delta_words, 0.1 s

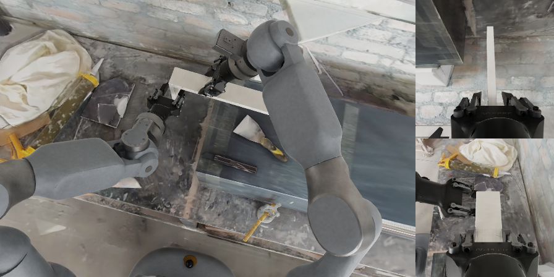R -13 885 428, -47 87 15, 31 0 95, 49. L -89 951 455, 26 51 82, -95 0 30, 40. Camera 1327, 0 95 30, 100 0 0

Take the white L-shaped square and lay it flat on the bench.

R right 0 close 44 L right 1 down 1 tipright 1 close 40
